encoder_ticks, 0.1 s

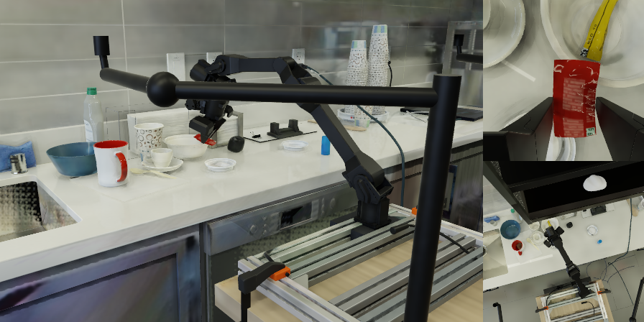R joints 14 133 130 -64 2 -18, 524 126 81, 38 7 -92, 50 -85 15, 32. Camera -594 855 397, 76 -59 -28, -61 -79 0
2209,3557,3524,1317,2067,1839,32

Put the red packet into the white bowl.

2191,3560,3516,1470,2053,1966,27
